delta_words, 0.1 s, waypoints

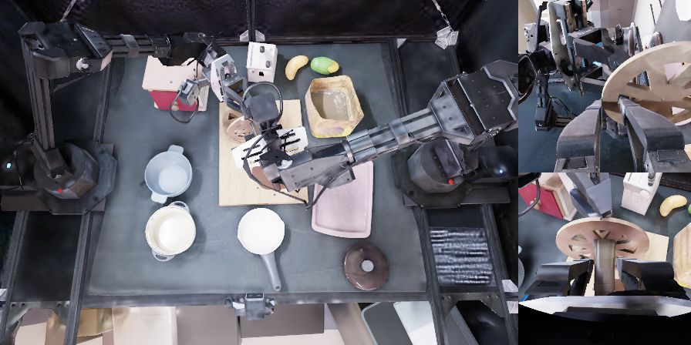R -3 696 321, -23 69 69, 95 0 32, 24. L -21 672 366, 53 -1 -85, 0 100 -1, 16. Camera 874, 0 95 32, 100 1 0

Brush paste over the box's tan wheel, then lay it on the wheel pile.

R right 12 away 4 tipleft 1 close 24 L near 2 tipaway 0 close 16
